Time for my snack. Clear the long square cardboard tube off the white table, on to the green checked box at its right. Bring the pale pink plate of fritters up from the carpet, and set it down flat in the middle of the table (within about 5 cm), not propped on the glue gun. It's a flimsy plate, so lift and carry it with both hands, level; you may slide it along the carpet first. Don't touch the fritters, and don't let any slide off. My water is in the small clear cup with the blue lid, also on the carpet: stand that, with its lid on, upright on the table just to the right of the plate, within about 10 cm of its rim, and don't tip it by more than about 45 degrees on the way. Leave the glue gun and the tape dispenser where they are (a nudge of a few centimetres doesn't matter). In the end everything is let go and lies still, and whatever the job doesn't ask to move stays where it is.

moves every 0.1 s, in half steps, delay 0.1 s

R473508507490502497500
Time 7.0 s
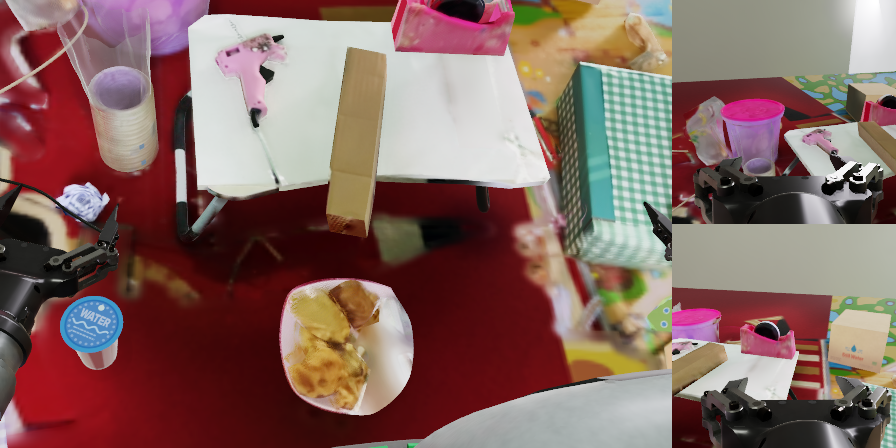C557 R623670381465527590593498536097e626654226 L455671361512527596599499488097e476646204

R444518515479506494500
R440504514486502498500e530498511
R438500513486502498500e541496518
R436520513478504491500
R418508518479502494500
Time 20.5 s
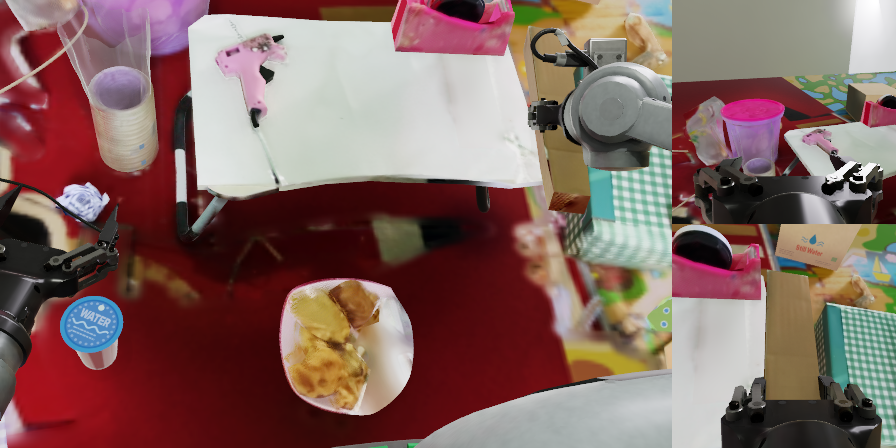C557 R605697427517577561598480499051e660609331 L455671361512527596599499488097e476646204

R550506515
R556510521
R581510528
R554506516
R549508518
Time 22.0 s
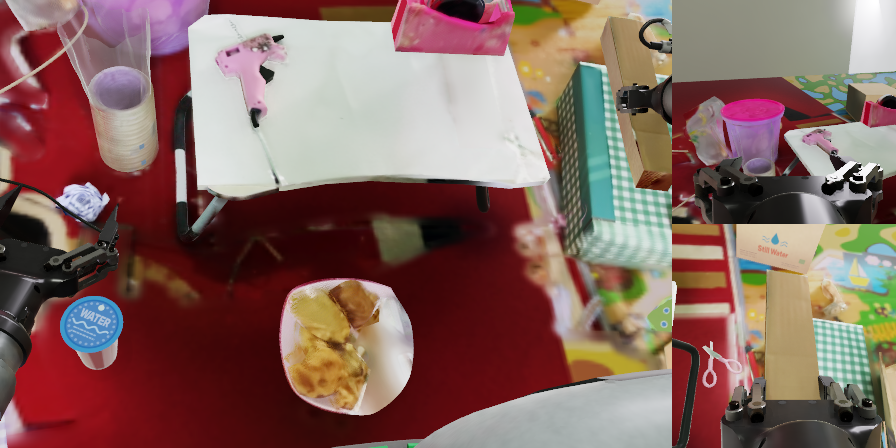C557 R641704445515577562598480500051e666606326 L455671361512527596599499488097e476646204

R557552527
R546562522
R538568519
R529572515
R522566511
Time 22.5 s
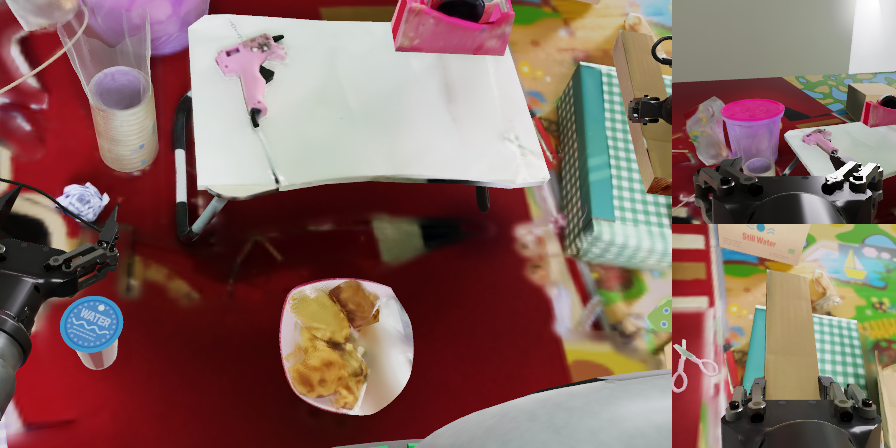C557 R652718451516577562598480500051e659611330 L455671361512527596599499488097e476646204

R513560506
R511548505
R506528502
R506524502
R505524504
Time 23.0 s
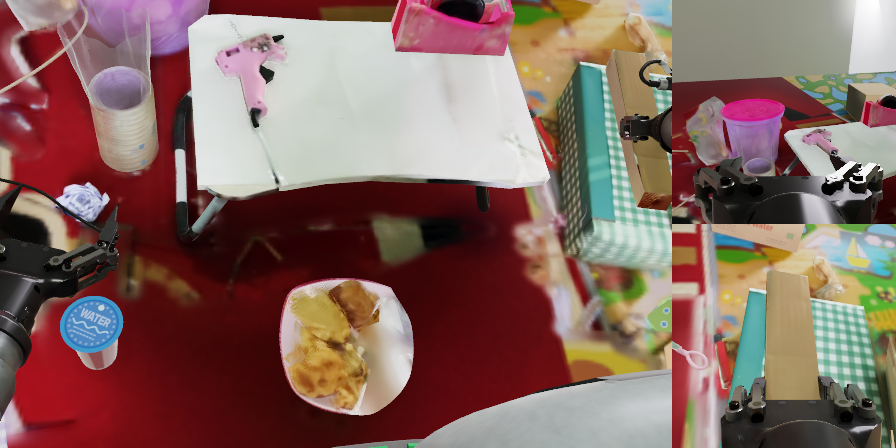C557 R655729453516577562598480499050e651618333 L455671361512527596599499488097e476646204

R506526502
R504522501
R504518501
R502518499
R502516501
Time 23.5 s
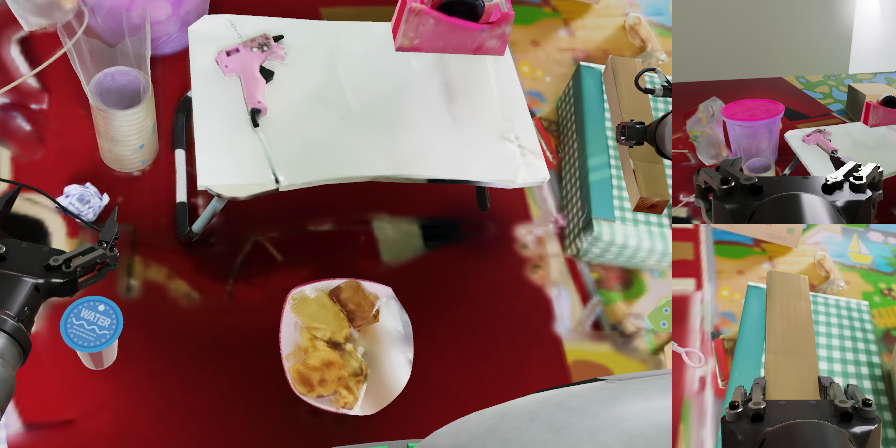C557 R656734453516577562598480499050e647621335 L455671361512527596599499488097e476646204

R502516501
R502512501
R502508499
R501506496
R501506496
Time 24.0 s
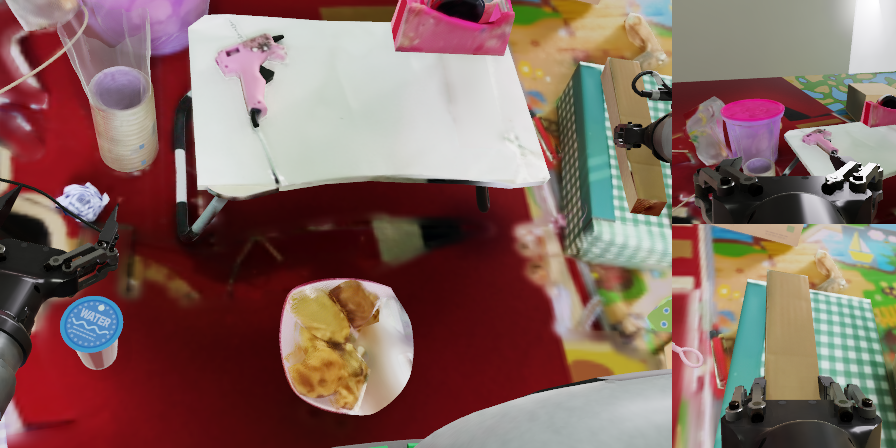C557 R656735454516577562598480499050e644623335 L455671361512527596599499488097e476646204

R501506496
R501504496
R501504496
R501504496
R501504498
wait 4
R501500498500498500529
R501500498500498500529
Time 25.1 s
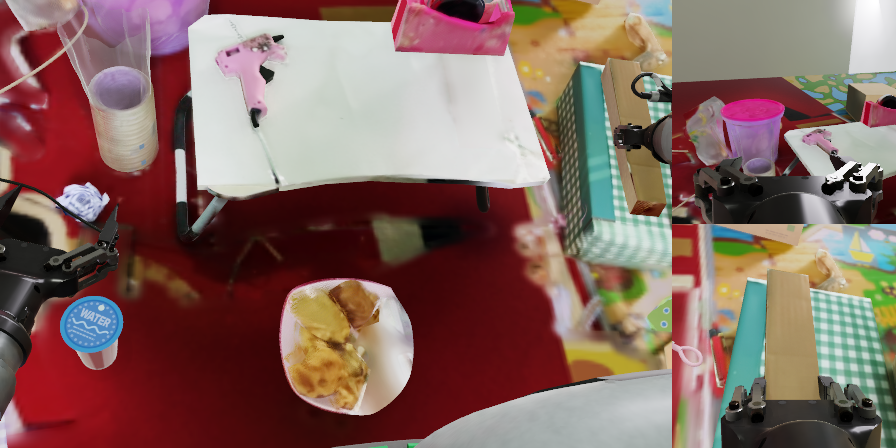C557 R656736454516577562598480500053e644623335 L455671361512527596599499488097e476646204

R500498500500500500522
R496494505500500500506
R496494505
R498494506
R501498504
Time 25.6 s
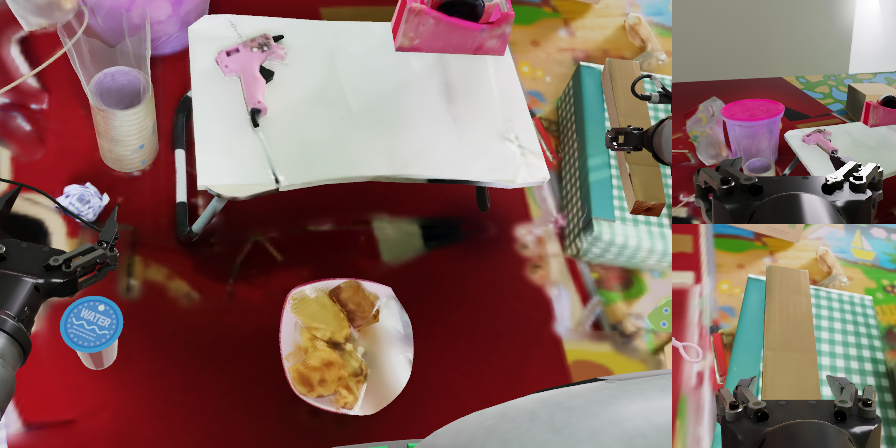C557 R656736453516577561598479500078e645622335 L455671361512527596599499488097e476646204

R497476489
R493452473
R490438464
R487438459
R484440456 Le487492496
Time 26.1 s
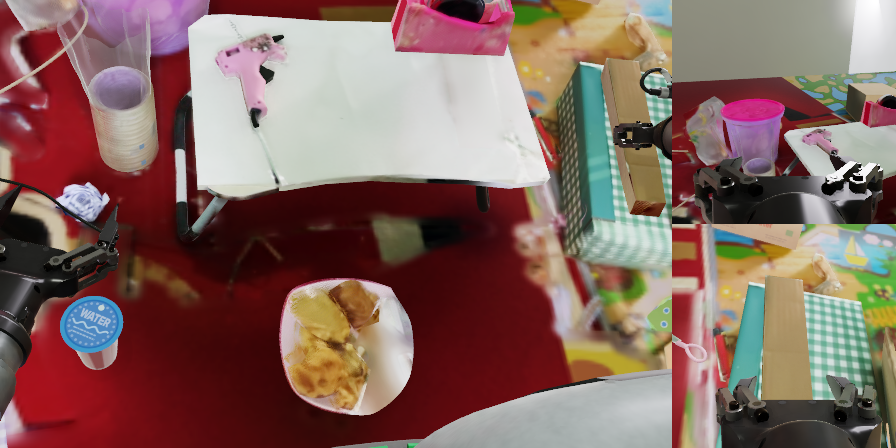C557 R655727448517577562598478500078e656616331 L455671361512527596599499488097e475646204

R489462472 Le485490496
R485476464500498508500
R478478446499500512500
R477472435498500514500e554482445
R483484458499498510500e534492462
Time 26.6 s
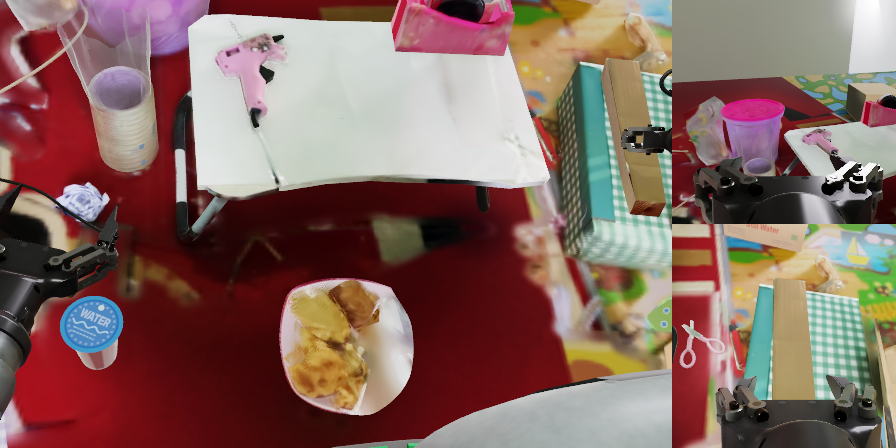C557 R650718437512578561599484501078e668609322 L455671361512527596599499488097e474645203

R483494458499498510500 L509514496495500494460
R474498445497498516500 L521528494490502491460
R469504428494498519500 L525536493489502488460
R484500454499500512500 L516522496492502493460
R482500455499500512500 L521530494490502491466e488496499
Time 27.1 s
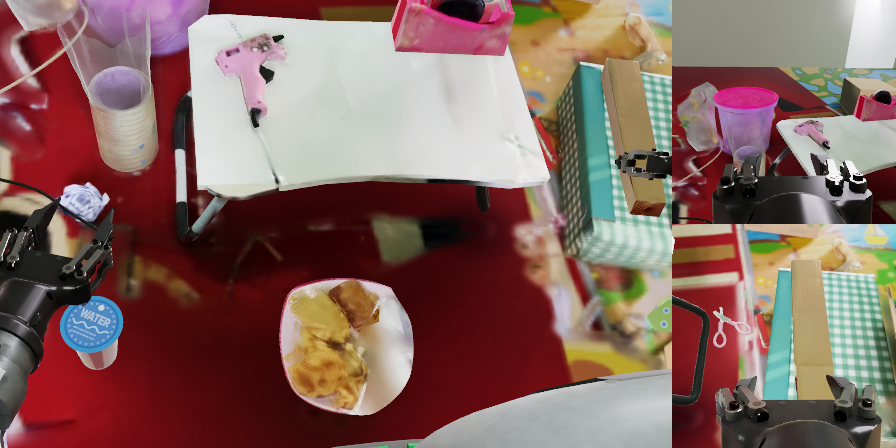C557 R645717424502580560600496502078e676606312 L459676360515532594599493487049e474645203

R473502442497498516500 L529540492486502485479
R471502429497498518500 L535554487482502482493
R482502453497498512500e518496466 L521532494490502491500
R480504455497498512500e516498467 L521532494490502491500
R471500450499500516500 L529542492486502485500
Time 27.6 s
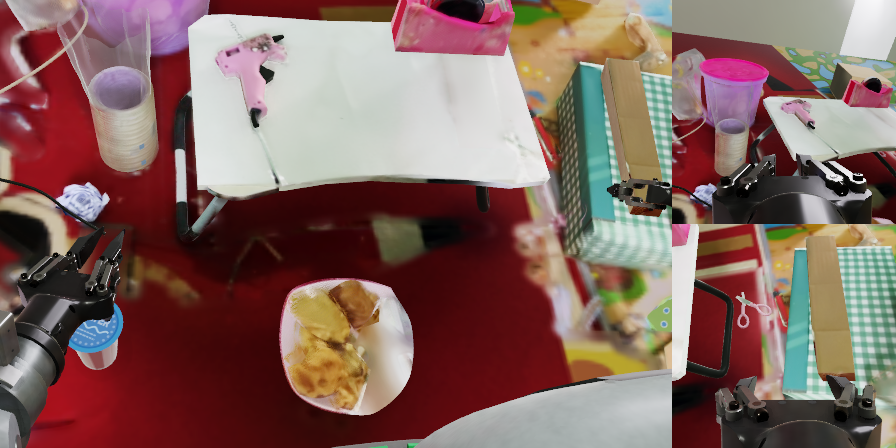C557 R639718412491581558600508503078e681603304 L465685358520540590597481487022e473645203

R467504434496498520500 L536550492482504482500
R480504455497498512500 L523530494489502488500e482498505
R479508456497500512500 L521532494490502491500e478494504
R464512444497498518500 L528544489485502487500
R460518430496498520500 L534554489482502484500
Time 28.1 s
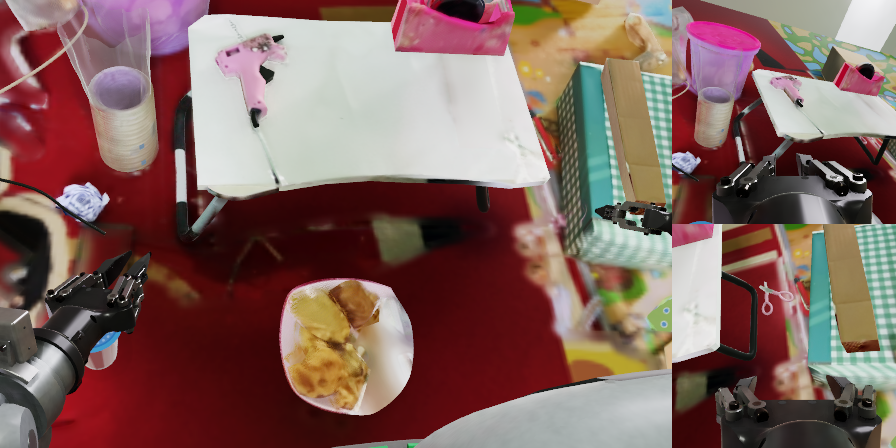C557 R631718400479580557597523504078e685601298 L472695356527547584594468488022e470645205

R480512455497500512500 L520530495490502491500
R473514457497498512460 L521532494489502488500e470494510
R462516453497498516460 L529542492486502485500e463492514
R454526437494498519460 L532554489482504484500
R472516459495498511474 L521536492488502490500
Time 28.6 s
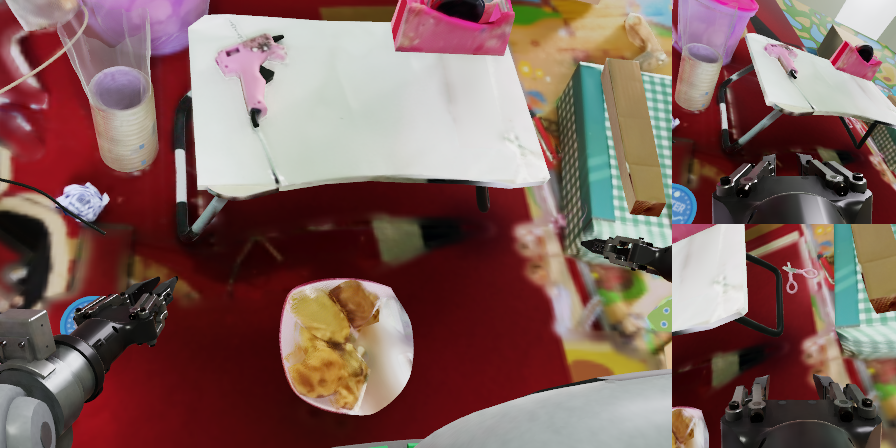C557 R622722388467577555593536505043e686600295 L480705354535554577589455491022e465645208

R472518461497498512485 L519534493490502491500
R458520457497498516494 L529542492486502485500e461494520
R448532441494498519500 L534550489482502482500e451492525
R463520462496498513500e498520491 L517536490488504492500
R466524467497498512500e496526493 L521538492488502490500
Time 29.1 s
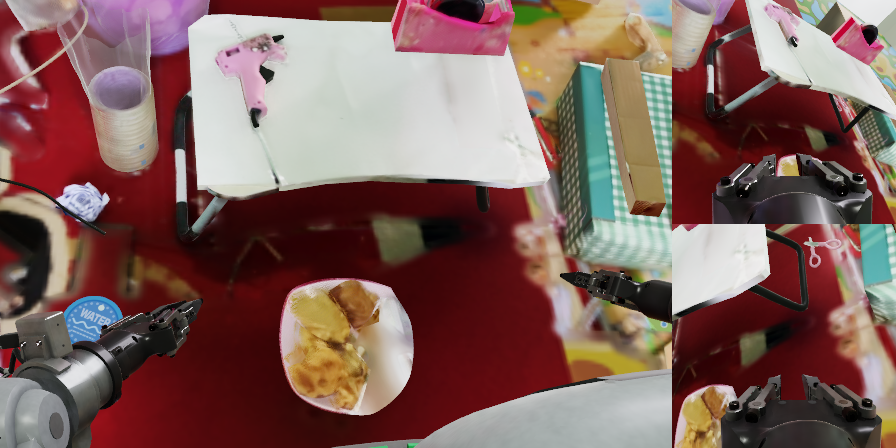C557 R612726377456573552587549505023e686603294 L487714352543557570583444495022e459645213

R456522473497500516500 L528542491485502487500e469498528
R445530461497498518500 L534550489482502484500e461496534
R465522471497498512500 L517538490488504492500
R467526470497500512500 L519538493488502490500
R458528467497500516500 L527544493486502485500e473502536
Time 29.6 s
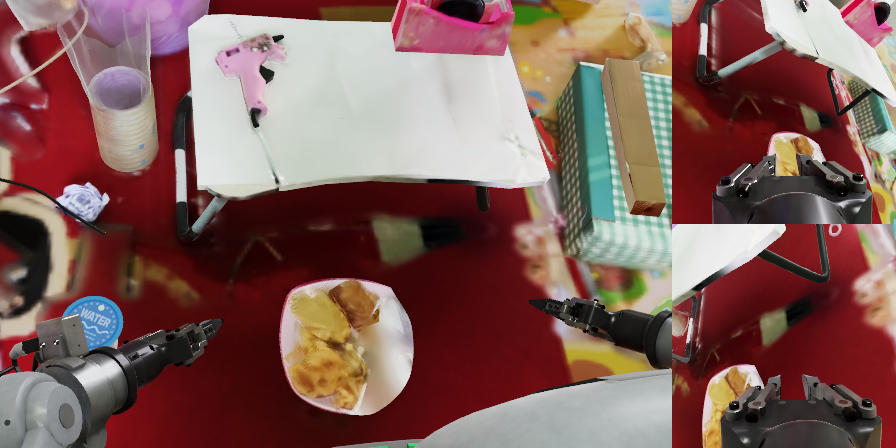C557 R602731370447568550580559506023e684609293 L493723350551560562576435500022e454646219

R445538453495498517500 L533550495484502483500e468502545
R465528471497498512500 L515540492488504492500
R464528475497498512500 L517540499492502493500
R456534473497500516500 L524548505492500493500e486508542
R443542460494498519500e474558490 L532558503488500490500e483508551
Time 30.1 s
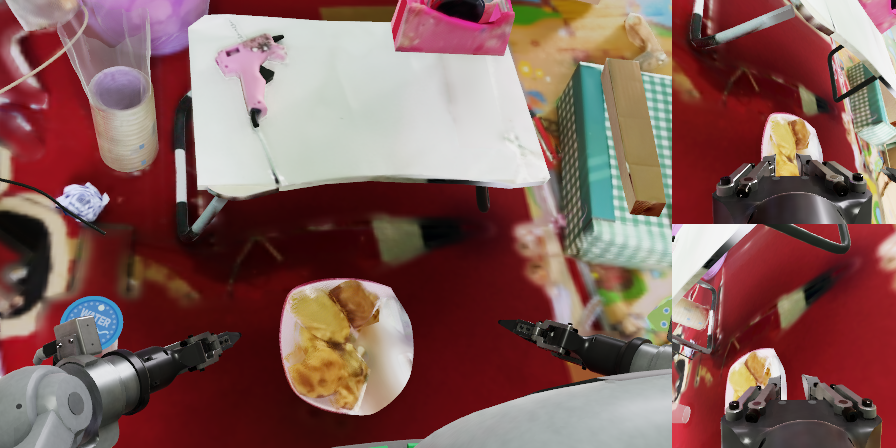C557 R591737363437561549572569505023e680617294 L500733349558560555569428506022e451648227

R465532471497498512500e482540489 L515542498491502495500
R468532497500500506500 L513544506
R462538508501500504500 L519550514e501514538
R456544500498500506500 L527552514e502514542
R465538498 L516546509
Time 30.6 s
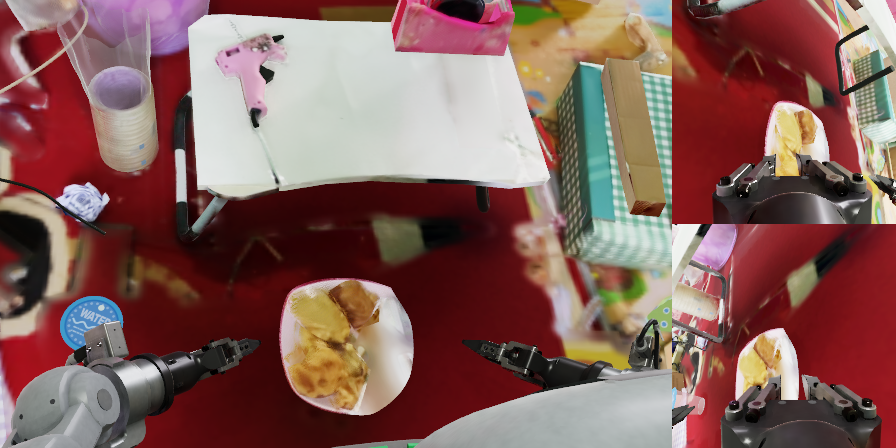C557 R580746358432556547565576505023e674628294 L507745352561560552566426509022e450650236

R482524497 L507526504
R487520502 L509520505
R490524505 L508520509e493500523
R488522505 L510520507e492500527
R489518503 L501520502
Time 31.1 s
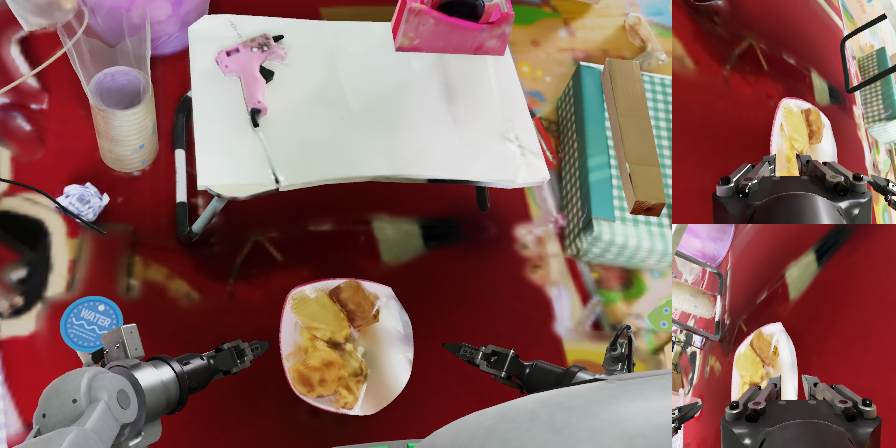C557 R575752359431556547565576504023e669634296 L510751354561560552566425509022e451652242

R491514504 L499518504
R491514504 L505514506
R491514504 L507514504
R491514504 L507512506e495500517
R493510502 L503510505e491496516
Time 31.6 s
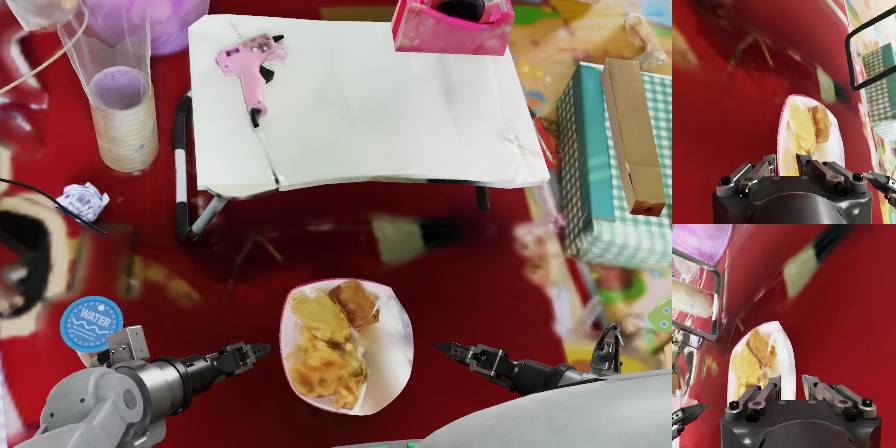C557 R573755361431556547565576504023e666637296 L511754355561560552566426509022e451653245

R498506499 L498506499
L494504498
L496502501
hold
L496502501
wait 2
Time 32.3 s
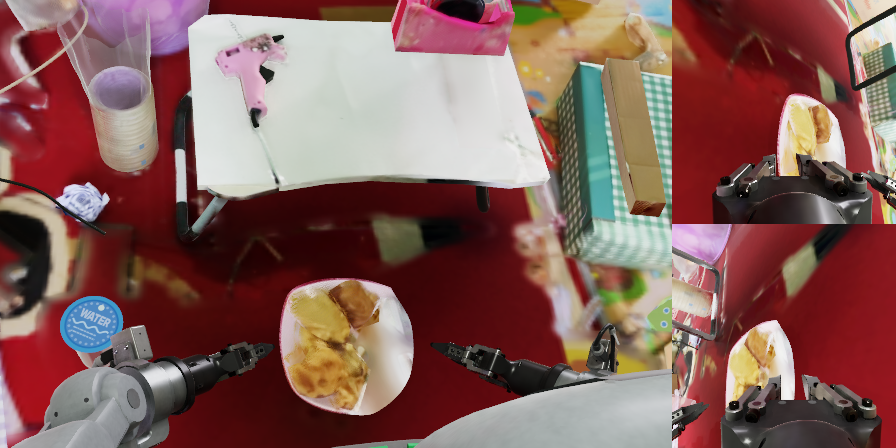C557 R573756361431556547565576504023e665638297 L511755355561560552566426509022e451653248

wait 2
R488512507 L507512510500502500500
R476524512499504502500 L515524521500504500500
R467528513 L524528526500506500500
R469528514500504500500 L525530520
R474522517 L522528517
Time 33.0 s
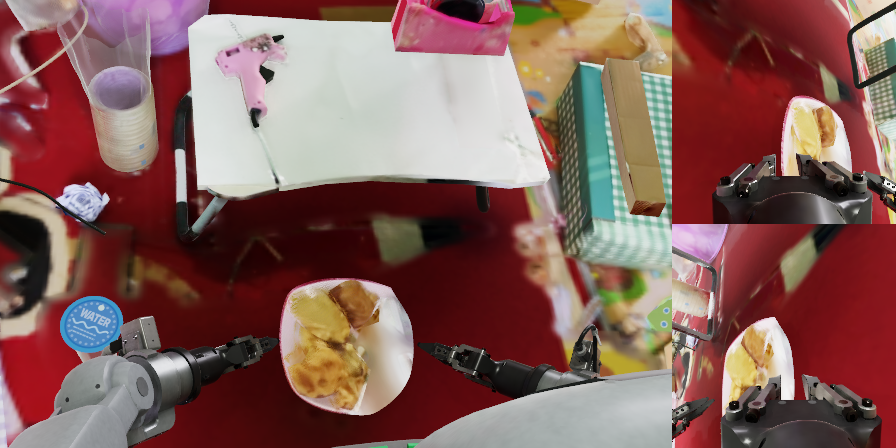C557 R568760362432555547564577503023e661642298 L514760359562561550567426507022e453655253

R477518520 L523524515
R481516522 L523522515
R480516519 L523518515
R488508513 L517512507e507502519
R495502509 L508504502e497498510
